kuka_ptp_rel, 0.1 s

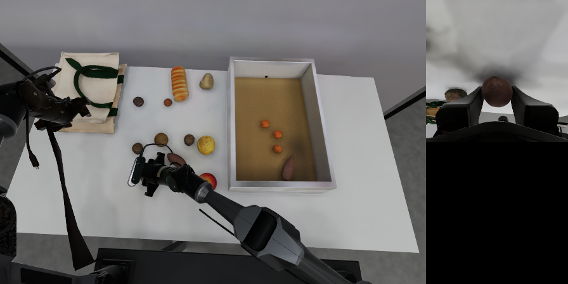R joints 53 164 -133 35 24 -52, 306 293 21, 18 69 -71, -98 17 -9, 38. L joints 19 112 -87 3 51 -17, 424 469 188, 28 11 -95, -58 81 -8, 56. Camera 160 47 758, 35 2 -94, 6 -100 0

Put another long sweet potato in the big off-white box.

R: PTP_REL {A1 -2.25, A2 -3.64, A3 4.56, A4 2.17, A5 0.01, A6 -2.67}
R: GRIP(33.0)
L: GRIP(56.9)
